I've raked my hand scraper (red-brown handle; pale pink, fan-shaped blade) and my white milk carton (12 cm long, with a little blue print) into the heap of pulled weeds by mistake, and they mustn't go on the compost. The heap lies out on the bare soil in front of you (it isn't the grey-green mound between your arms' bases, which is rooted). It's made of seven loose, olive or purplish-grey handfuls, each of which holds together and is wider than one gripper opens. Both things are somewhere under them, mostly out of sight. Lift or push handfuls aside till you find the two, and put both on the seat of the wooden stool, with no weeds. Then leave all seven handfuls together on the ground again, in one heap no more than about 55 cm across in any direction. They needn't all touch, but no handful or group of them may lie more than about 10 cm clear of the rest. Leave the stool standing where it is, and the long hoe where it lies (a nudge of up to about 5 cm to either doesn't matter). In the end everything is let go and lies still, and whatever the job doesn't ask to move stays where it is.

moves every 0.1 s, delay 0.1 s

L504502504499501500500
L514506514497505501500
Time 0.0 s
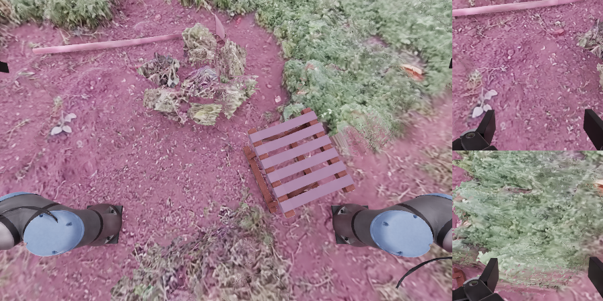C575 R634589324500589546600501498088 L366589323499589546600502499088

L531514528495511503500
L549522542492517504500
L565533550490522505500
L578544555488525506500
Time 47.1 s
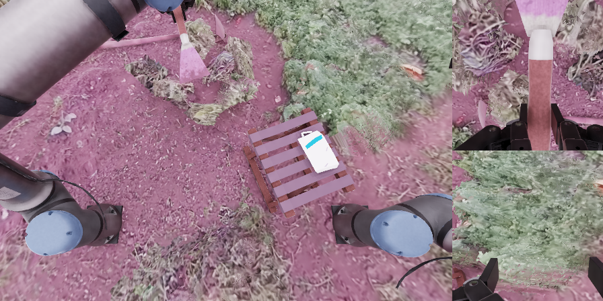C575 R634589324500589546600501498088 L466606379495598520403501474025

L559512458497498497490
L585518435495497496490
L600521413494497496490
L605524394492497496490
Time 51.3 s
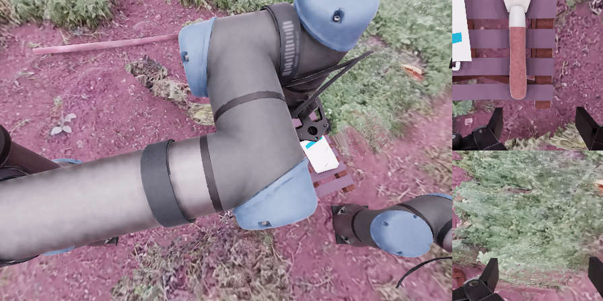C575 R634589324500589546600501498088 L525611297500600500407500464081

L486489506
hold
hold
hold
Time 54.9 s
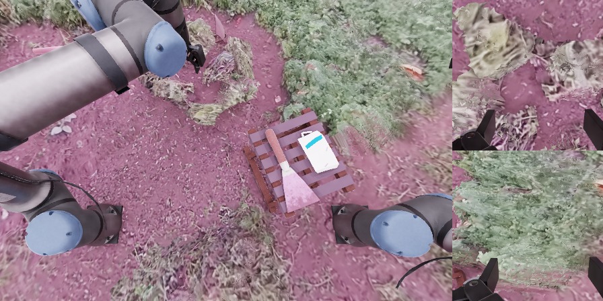C575 R634589324500589546600501498088 L465632356500600501407500536088

L463514518500511500500
L456516520500513500500
L448519521500515500500
L443519521500517500500
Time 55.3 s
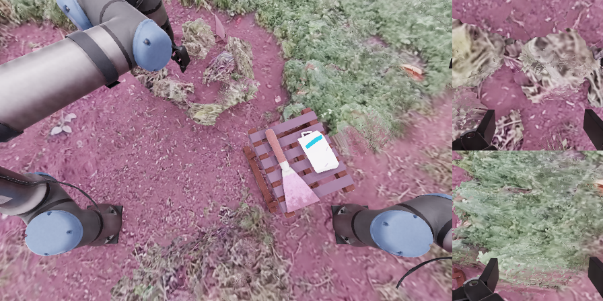C575 R634589324500589546600501498088 L452637363500600500413500549088

L439520519500518500500
L437521517500518500500
L435521514500518500500
L435520511500517500500
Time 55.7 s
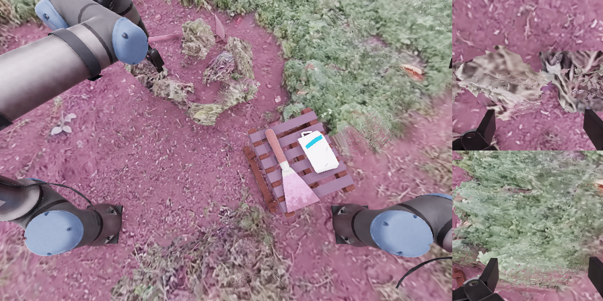C575 R634589324500589546600501498088 L430645369500600500426500567088

L437519507500517500500
L441518505500516500500
L447517502500515500500
L454515500500513500500
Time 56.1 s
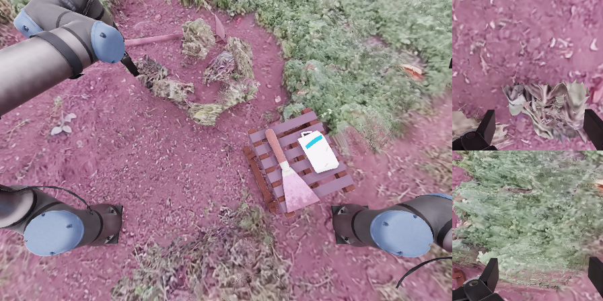C575 R634589324500589546600501498088 L407652372500600500442500581088

L462512499500511500500
L471509499500508500500
L482505499500505500500
L492502499
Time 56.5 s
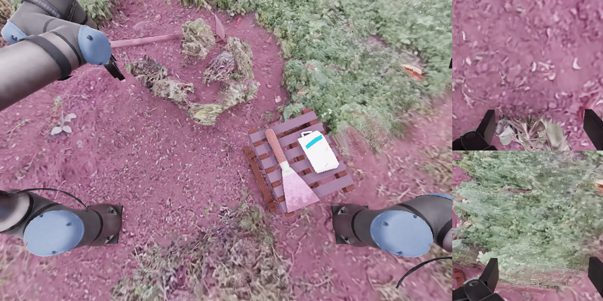C575 R634589324500589546600501498088 L394656372500600500452500588088

hold
hold
hold
hold
L501506500500499499460
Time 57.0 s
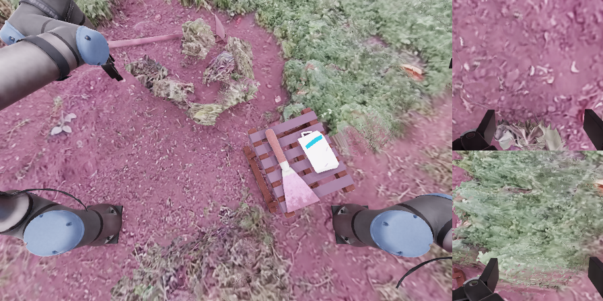C575 R634589324500589546600501498088 L393656372500600500453500589088

L502512500501499498460
L503517500502498496460
L503518500502498496474
L503518500502498496490
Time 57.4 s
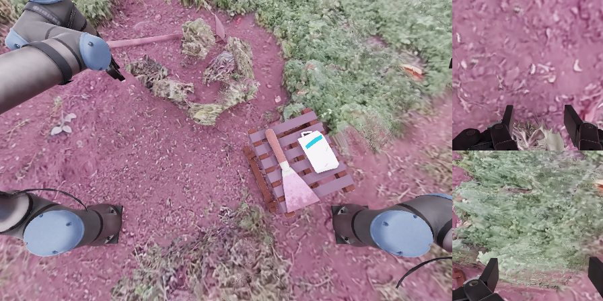C575 R634589324500589546600501498088 L394659372503600502452500588050

L503518500501499497500
L503519499501499497500
L502514499
L502514500502498497500
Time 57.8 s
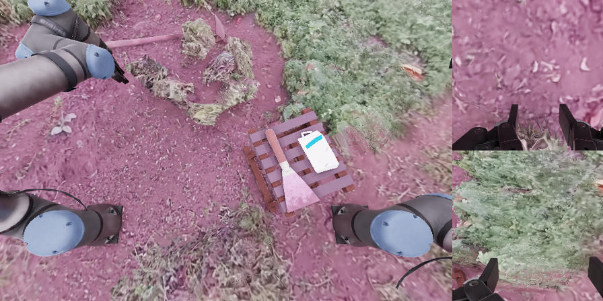C575 R634589324500589546600501498088 L395665372507600504451500587044

L503514501502498497500
L504518501502498496500
L504518501501499496500
L504518500502498496500
